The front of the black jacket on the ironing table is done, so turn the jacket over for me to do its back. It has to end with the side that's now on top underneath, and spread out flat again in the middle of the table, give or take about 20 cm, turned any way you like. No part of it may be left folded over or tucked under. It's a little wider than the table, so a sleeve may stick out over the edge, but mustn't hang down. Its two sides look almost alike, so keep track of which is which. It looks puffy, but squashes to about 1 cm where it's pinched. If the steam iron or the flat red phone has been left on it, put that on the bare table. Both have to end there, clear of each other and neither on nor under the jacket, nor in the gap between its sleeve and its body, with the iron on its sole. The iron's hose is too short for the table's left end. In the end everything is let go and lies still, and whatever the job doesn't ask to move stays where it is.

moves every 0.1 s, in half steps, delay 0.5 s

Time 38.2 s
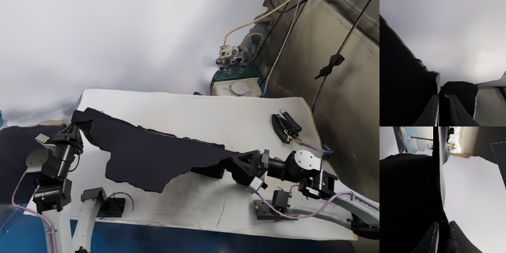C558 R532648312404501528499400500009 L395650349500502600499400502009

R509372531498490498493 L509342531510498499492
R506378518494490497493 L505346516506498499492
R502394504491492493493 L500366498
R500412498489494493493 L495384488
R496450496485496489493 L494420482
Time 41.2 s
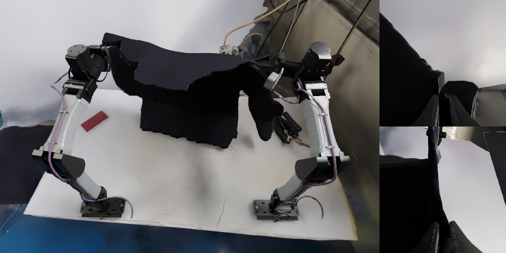C558 R551615387404498527500400493009 L415624425505506600500400506009

R501522508486502499493 L502484496
R501518506488502499493 L500492496
R501514506492502499493 L500494498
R501508506 L500496498
R501504506
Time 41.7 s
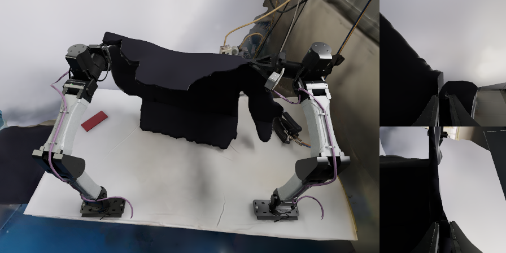C558 R552616387404499527500400496009 L415622425505505600500400505009

hold
R500496502
R500494500
R500494500
R500496500
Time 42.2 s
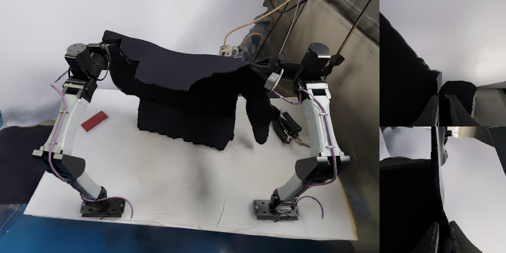C558 R552619388404501528500400502009 L415622425505504600500400504009

hold
hold
hold
R498506496 L499512494
R497516492 L499520492
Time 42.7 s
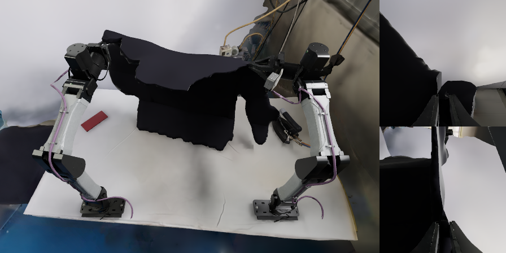C558 R552619388404501528499400502009 L415621425505503600500400503009

R495540484 L496544482
R492558473 L494560474
R488568457 L491570463
R486566449510500501493 L488568457506500499492
R483566439514500501493 L486568449508500499492
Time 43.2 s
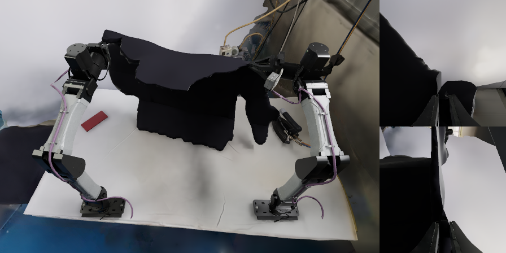C558 R552621389404501528499400503009 L415623425505503600500400503009

R479568438516498501493 L483566445510500497492
R474566426516498501493 L478564436510498497492
R469566414514496501493 L474560428512498497492
R461556391514494503493 L466550409512498497492
R457546375516494503493 L461542393512498497492
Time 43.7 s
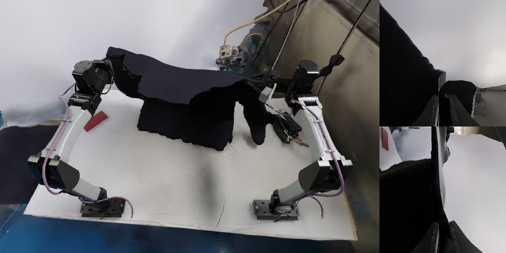C558 R551640383405503530499400508009 L414643418504508600501400508009

R450530356514494503493 L455526373512498497492
R447520346512494503493 L452518362510498497492
R446508340508494503493 L452510356506498498492
R448504340 L451510354
R453496351 L454508361492498501492
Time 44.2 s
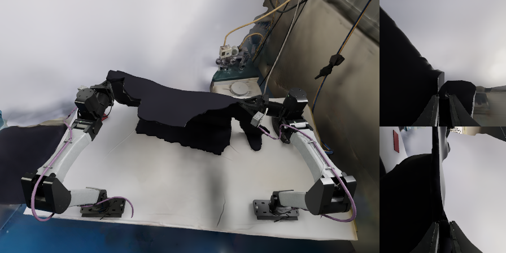C558 R545656366405503531499400505009 L408659400502507600501400507009

R456494363490500499493 L457514373486498499492
R462490389488504495493 L465516399480500500492
R470478406490504495493 L471506414478500500491
R483470441492508497493 L481498439480502500492
R493468460496506500493 L490494453486502499492
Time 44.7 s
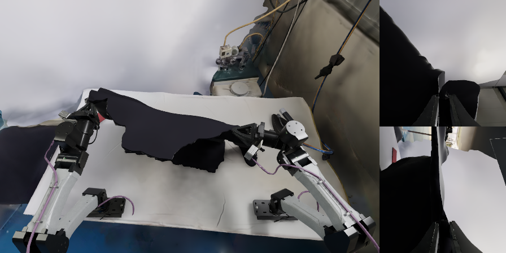C558 R534653332404497527501400495009 L398652367500493600499400493009

R500476482498506504493 L496504476488502499492
R501482494498504504493 L497512490490502499492
R502486498499502506493 L498512498492500499492
R502484496501498508493 L498506498
R499482494501496508493
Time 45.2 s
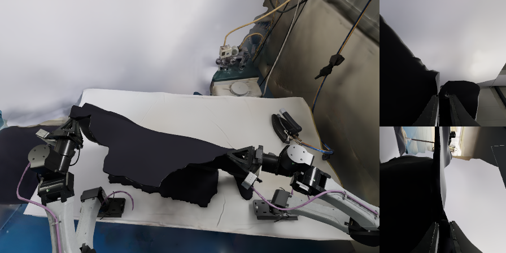C558 R529650315404502527498400499009 L393648352499497600500400497009

R499482492501496508493
R499482494501496508493
R501482494501496508493
R499484494503496508493
R500484496502498506493
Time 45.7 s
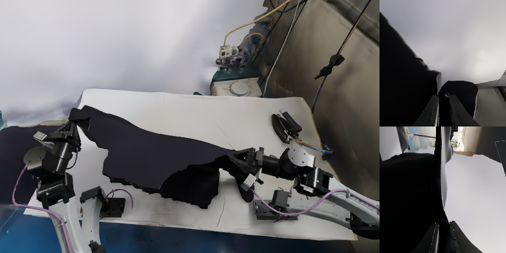C558 R529650315405504530496400500009 L392650350499501600500400501009

R500488498 L498502502
R500492498 L498504502
R500492498
R500494498
R500494498
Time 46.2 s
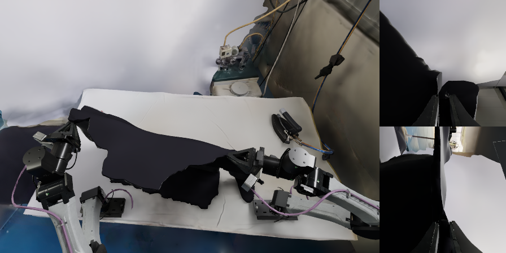C558 R529649315404502529498400501009 L393649350500501600500400501009

R500496498
hold
R502496500
hold
hold
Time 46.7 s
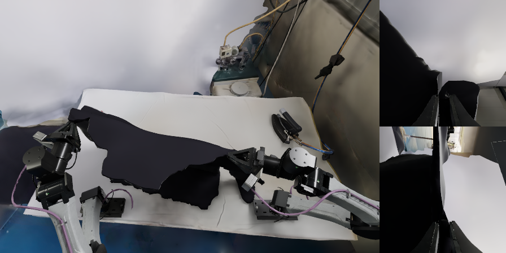C558 R529648314404501529499400500009 L393649350500501600499400501009

hold
hold
hold
R506498520 L502500520
R511496537 L507500538
R520494573498500502493 L517496579498500500492
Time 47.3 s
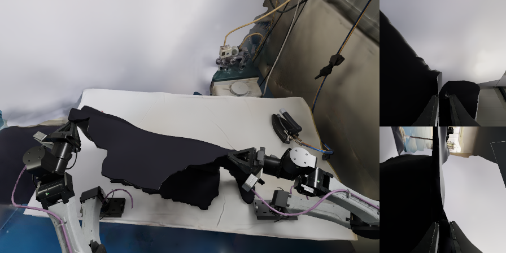C558 R529648314404501529499400500009 L393649350500501600499400501009

R524490596 L523492606498500500492
R528488612498498504493 L527490624498500502492
R529486610500494504493 L529484626
R529490602502494506493 L530486618506500501492
R531502604502496506493 L534490614508502501492
R531528600500498504493 L533512610504502502492
R531544604498502502493 L533526606504502502492
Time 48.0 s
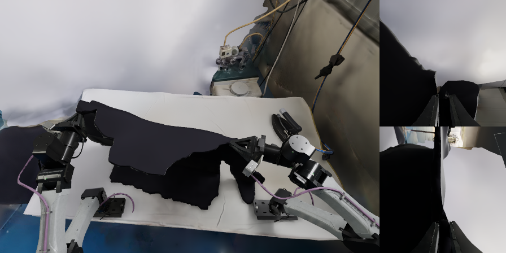C558 R534650332406504534498400505009 L397652366502508600500400508009

R529562602494504501493 L533546604500504502492
R529580602490508501493 L533564602496504502492
R529594602488508499493 L532578598492504505492
R531610602482510498493 L532590596488506505492
R531624602476510496493 L532604596484506505492
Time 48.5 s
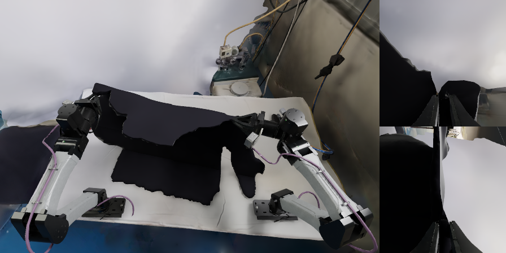C558 R540654358406502533500400507009 L404658394502511599501401511009

R531634602470512497493 L532616594479506508492
R531642604465514495493 L536632591473508508492
R535626601471514494493 L536612591479508508491
R532608594475512494493 L536574589490506505491
R530600592477510494493 L533556587494506504491
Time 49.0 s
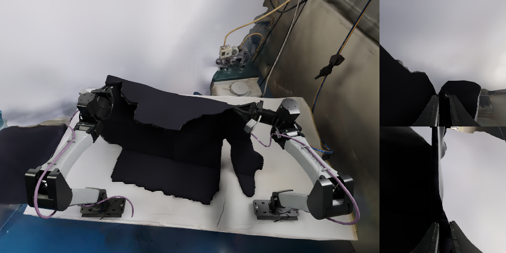C558 R545666377406502534501400508009 L408669415502512599501401512009

R529604584473510494493 L533554582494506504492
R529612580467512493493 L533560578491506507492
R530618576463514491493 L534568571485506507492
R530624574457514490493 L534584565477506510492
R530634568449516488493 L533602555467508511492
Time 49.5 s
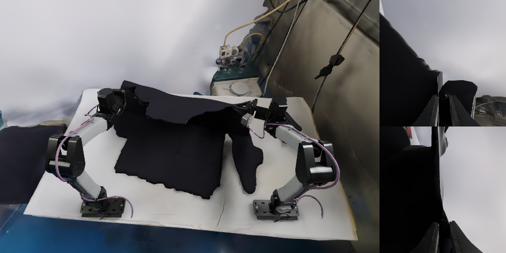C558 R550687397407508537500402522009 L413695433503530595505405530009

R529642560443518487493 L532614543457508512492
R526648544435520485493 L528626528447508513492
R525652532428524484493 L525638514439508513492
R524656520424526482493 L520646498433506514492
R525670510416528481493 L519654486427506514491
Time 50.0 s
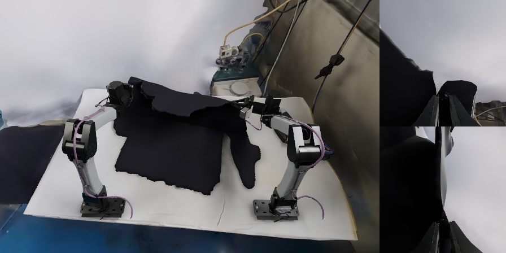C558 R553700412408513537499405532009 L417703450502535594509407534009

R522682498410528480493 L514658473423504517491
R521692488404526480493 L511664461419504517492
R518684476408524480493 L508658447423502515492
R515674469414524481493 L505650437429500512492
R515650463428520480493 L502632432439500509492
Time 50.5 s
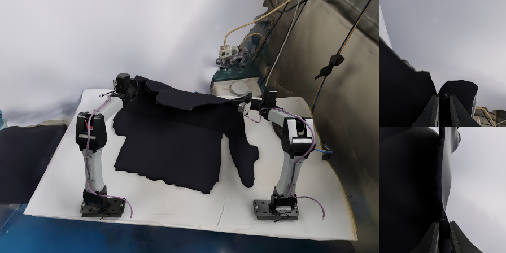C558 R555707421410520538499411545009 L419711460501549587515414548009

R515630465438520481493 L500612432449500508492
R515616469448518480493 L501596438456500506492
R516610471452518480493 L503584444460500503492
R516608473454518480493 L504580448464500503492
R516608475456518480493 L504578450464500503492
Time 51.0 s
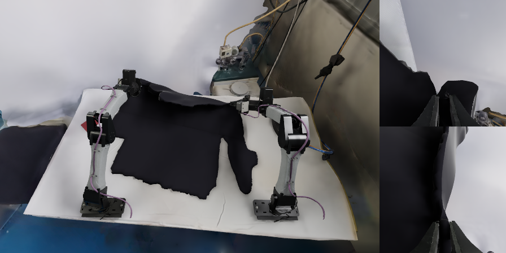C558 R556719424411530535500424565009 L421721463499566575520426565009

R516604475458516479493 L504576451466500503492
R518594476462516481493 L506564455472500502492
R518576480468514481493 L507542463478500500492
R517552489477514484493 L506516475488500499492
R516534497485512485493 L505500486494502499492
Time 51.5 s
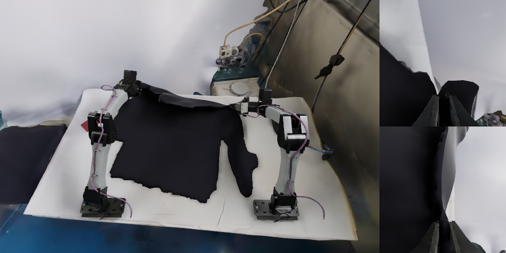C558 R556722423412532534500428570009 L420725461497571571522431569009

R516526503491510487493 L505494494
R516520505495510488493 L506492498
R515514507497508490493 L504488502
R513508507499506492493 L502486504
R511502507502504496493 L502486504
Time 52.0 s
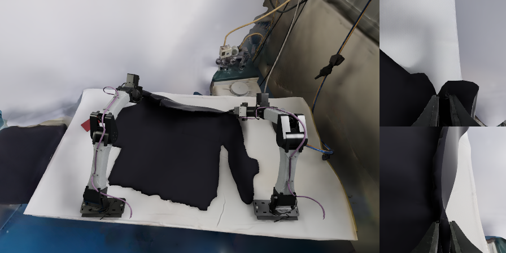C558 R556731419414541531500439580009 L420734455495579561522442578009

R506498505 L500486504
R506496505 L500486504
R506496505 L500486504
R504494506 L500486504
R504494506 L500486504
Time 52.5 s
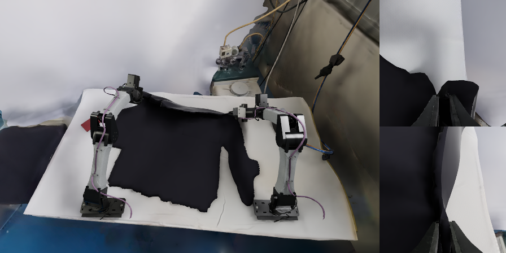C558 R556734419417546531499442581009 L421735454495580560522442579009

R504494506 L500486504
R504494506 L500486504
R504494504 L500486504
R504494504 L498486504
R502494504 L500486504
R502494504 L498488504504500500523
R502494504 L498488504504500500523
R500494504 L494490504504498502518
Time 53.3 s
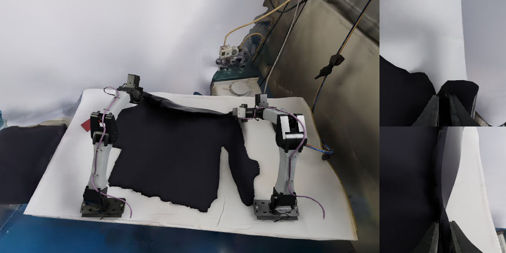C558 R556734419417546532499442581009 L421735454496580560522442579009

R498492500 L469506509503490514500
R496492498 L455526510500486518500
R496492498 L455532510500486518500
R498494498492500505493 L456518500500486518500
R498496498486502505493 L457506490499488516500
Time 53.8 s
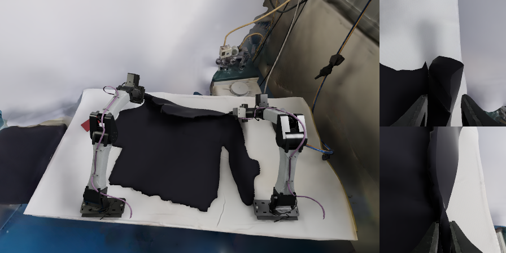C558 R557734420418547533499441581009 L427730454508579561522439576031

R498500500469510511493 L453480470499490514500
R498506500451518514493 L450442458501492512500
R498510500437526517493 L447404466511492511500
R498510496427530520493 L446390480515492509500
R497512492422534523493 L446412482513492509500
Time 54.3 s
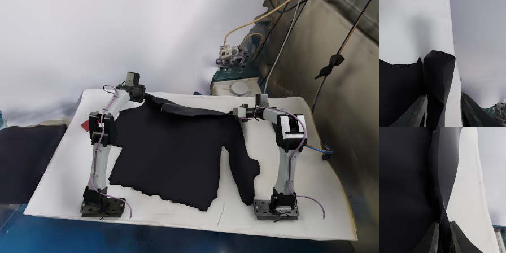C558 R557734420418547533499441581009 L426732453505580560522440577031

R495516488420538523493 L448444480507494509500
R495520484416540523493 L450466474501494510500
R490520481412540524493 L452466476501496510500
R488524477408538524493 L452456474503496510500
R484526471408534526493 L451448470503496508500
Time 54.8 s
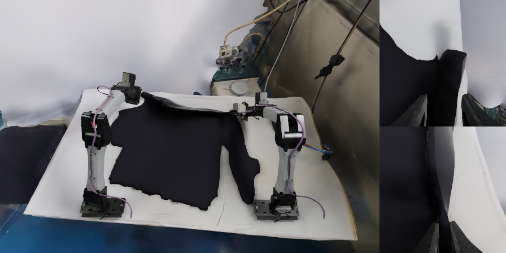C558 R558735422418549531514464592009 L421721446503579561521440577031

R475524464408530528493 L453446468503496508500
R471518460410526530493 L453448466502498506500
R466510459412524531493 L453456462501498506500
R462500459415520533493 L452460458499498506500
R458490459417518535493 L452460458499498508500
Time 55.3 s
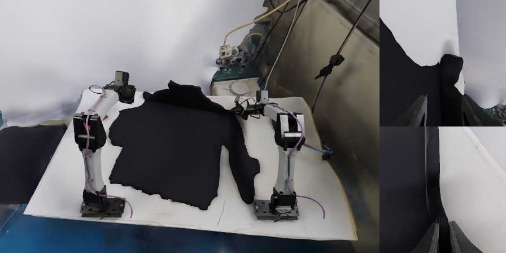C558 R561737426423554534542504591009 L415717441501580560521441578031

R455482462419518539493 L454460458501498508500
R453476464419518539493 L454460456501498506500
R453472466419520541493 L454460456501498506500
R451468468429518540493 L459464463501498506500
R451464468437516539493 L465472469499498506500
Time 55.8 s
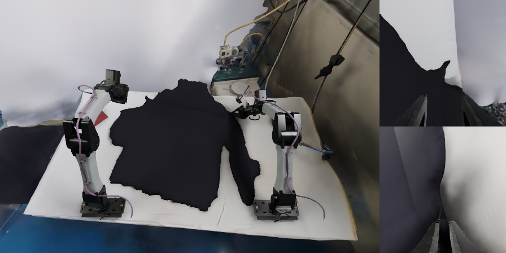C558 R564745427428565526564547562009 L408708434501579561521440577031

R453458472451512536493 L474484478499498506500
R456458476463508533493 L481494484497498506500
R456458476473504532493 L483498487499498506500
R456460476479502532493 L483496489499498506500
R456462478481502532493 L483494491499498506500
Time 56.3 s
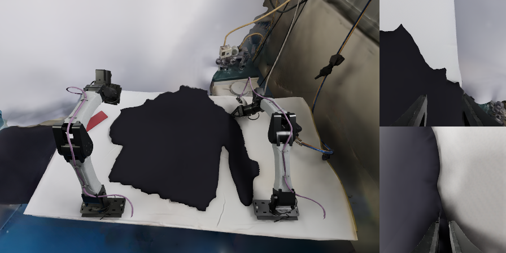C558 R563748426427567514567565536009 L402702429501578562521439577031

R456462478481500532493 L481490494501496508500
R458462477485500531493 L484490495501496506500
R460464481488498527493 L488490497502496506500
R465468487494496525493 L490494497
R471472490498494520493 L492500499
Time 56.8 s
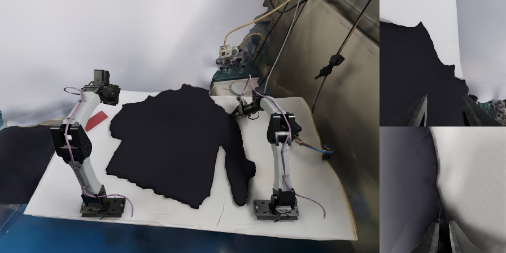C558 R563747425426567512567569527009 L402703427501580561521441578031

R475474492502494518493 L496504500
R480478496503494514493 L498506502
R482482496505494512493 L500504502
R486486497505494508493 L500504502
R488490497504494506493 L500504502
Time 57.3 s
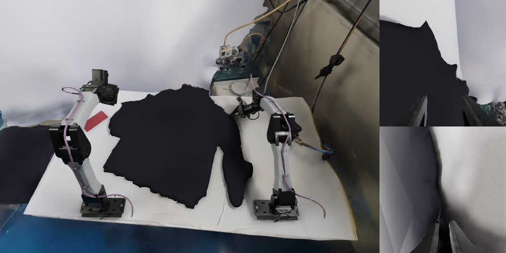C558 R561745424422562509563576520009 L400701426499579561522440577031

R490494499504496502493 L502504502
R492496499504496502493 L502504502
R494496499
R498496500
hold
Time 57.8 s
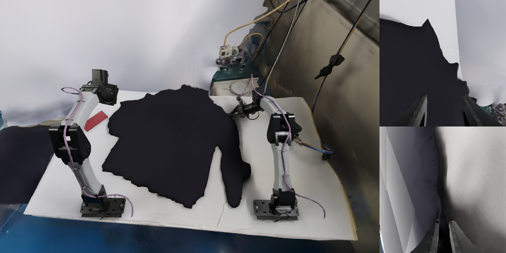C558 R560743424419558509559579520009 L400701426498579561522440577031

hold
hold
hold
hold
R506498499
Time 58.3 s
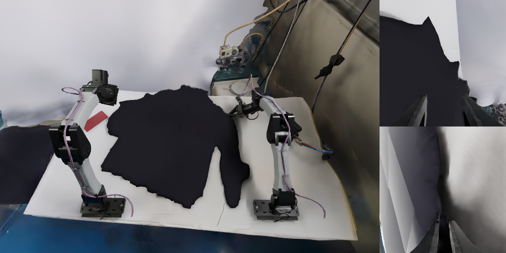C558 R559743423419557508558579521009 L400701426498579561522441577031

R512500497
R524500494500498500493
R535502489500496500493
R547502486
R553508483498496498493
R555514485
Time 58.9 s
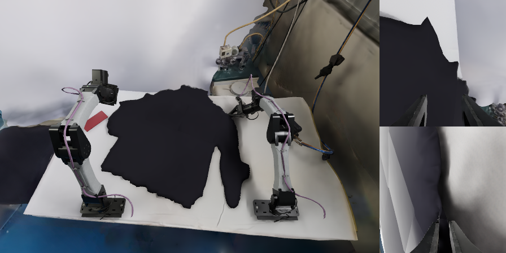C558 R559743423418557508558579522009 L400701427498579562522440577031

R553516491
R544518494
R536518497
R530518499
R528518500
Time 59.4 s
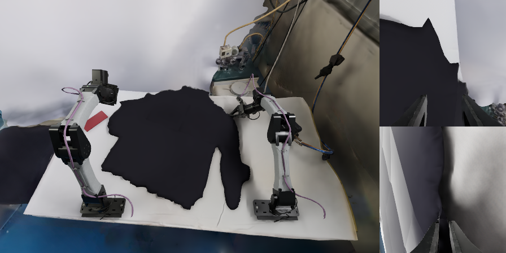C558 R561741421418557505556579525009 L400701427498579562522440577031

R530518499
R528518500
R526518500
R520514502
R510508503
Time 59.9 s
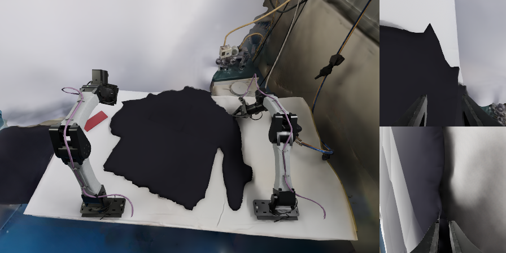C558 R563741420418557505556579525009 L400701427498579562522440577031

R504504502
hold
R500504500498500498523
R500502500498500498523
R500502500498500498517
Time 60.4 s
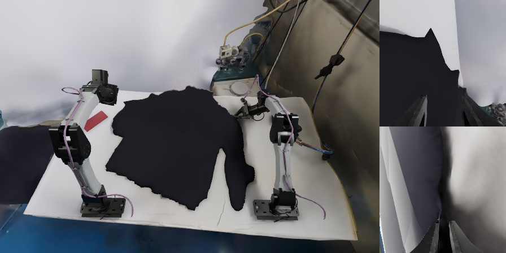C558 R566743420418557505556579525009 L400701427498579562522440577031

R492500495
R488500495
R488500495
R498494494
R507488493
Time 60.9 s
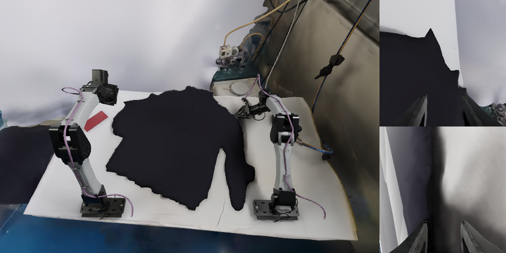C558 R569743421419558507558578525030 L400701427498579562522440577031

R530470493
R551456492
R550434476
R545420460
R527402443
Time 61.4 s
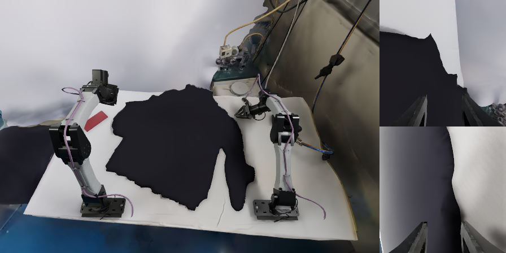C558 R568742420419558505557578525030 L400701427498579561522440577031

R513370443
R508352447510500499500
R508356447510500499500
R508390451
R506420457
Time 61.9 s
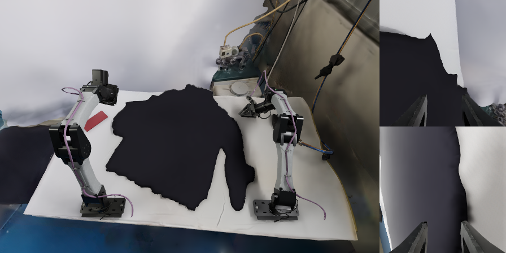C558 R574732415418557503557580521030 L400701427498579561522440577031

R508456471
R510474481
R511482487
R511482491
R511482493
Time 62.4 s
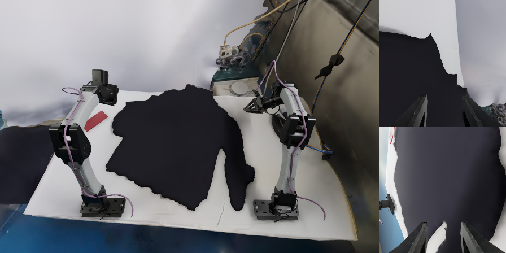C558 R573710407418558504557579525030 L400701427498579561522440577031

R512480495506502499500
R510482495506502499500
R508484497506502499500
R504490500
R500498504
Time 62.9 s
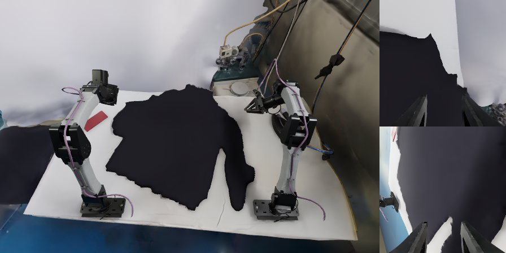C558 R573710406418557503556579523030 L400701427498579561522440577031

R499504506
R500506504
R500504504
R498504502
R498504502
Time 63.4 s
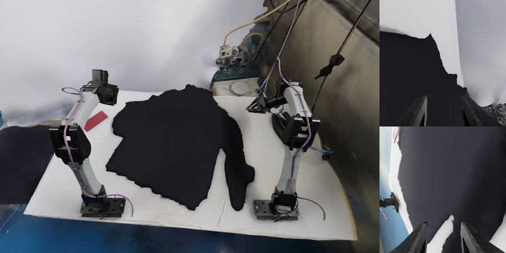C558 R575707405418558505557579524030 L400701427498579561522440577031

R500504502
R498504500
R498504500
R498504500
R498504500
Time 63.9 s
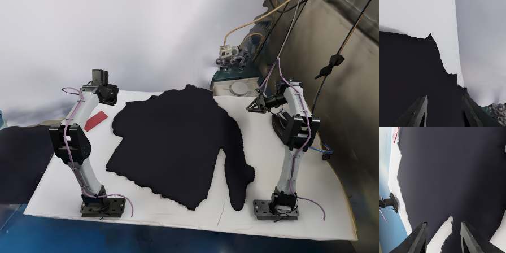C558 R575707405418558505557578525030 L400701427498579561522440577031

R500504500
R500504500
hold
hold
hold
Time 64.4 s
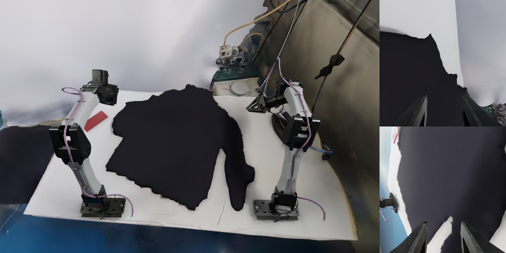C558 R575707405418558506557578525030 L400701427498579561522440577031

hold
hold
hold
hold
hold
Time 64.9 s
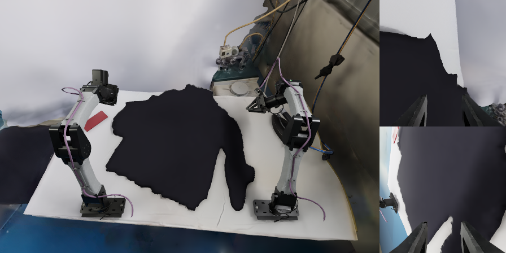C558 R575707405418558506557578525030 L400701427498579561522440577031

done
